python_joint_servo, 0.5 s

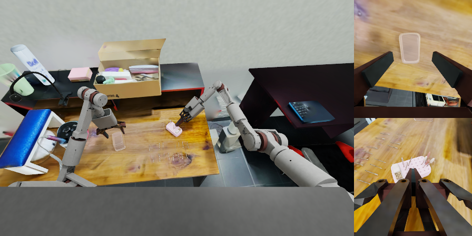R joints 148 -98 -84 -21 33 96 -113, 584 -13 43, -31 63 -71, 90 44 1, 0. L joints -102 -90 113 -115 -6 125 -45, 489 321 84, 1 -1 -100, 32 -95 1, 77. Torso joints 634. Base. Head 0 55. Camera 114 -3 774, 58 -1 -82, 0 -100 1
right.servo_j([2.586, -1.706, -1.472, -0.367, 0.569, 1.684, -1.968])
right.gripper.move(0.000)
left.servo_j([-1.780, -1.579, 1.977, -2.008, -0.099, 2.187, -0.782])
left.gripper.move(0.077)
torso.move(0.634)
base.move(0.000, 0.000, 0.000)
head.move(0.000, 0.958)

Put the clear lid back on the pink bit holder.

right.servo_j([2.580, -1.708, -1.478, -0.377, 0.564, 1.686, -1.967])
left.servo_j([-1.768, -1.571, 1.966, -2.004, -0.099, 2.170, -0.780])
left.gripper.move(0.078)
head.move(0.000, 0.956)
